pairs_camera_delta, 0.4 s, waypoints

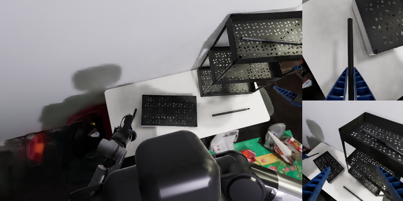R 468 -76 648, -57 -43 70, 72 -68 16, 101. L -125 162 1084, 15 -25 96, 95 29 -7, 12. Camera 1160, 0 -24 -97

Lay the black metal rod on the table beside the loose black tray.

L: position x=+0 y=-8 z=-24 rotation rx=+0.5 ry=+0.2 rz=-0.2 grip=-12
